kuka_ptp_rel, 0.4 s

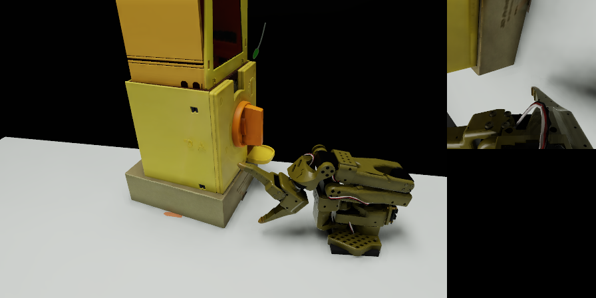R joints -4 -103 89 62 1, 151 11 51, 66 4 -75, -75 -3 -66, 115. Camera 141 453 446, 13 -86 -50, -99 -12 -5

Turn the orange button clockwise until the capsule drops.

PTP_REL {A1 4.45, A2 4.59, A3 -6.97, A4 2.60, A5 0.74}
GRIP(83.9)
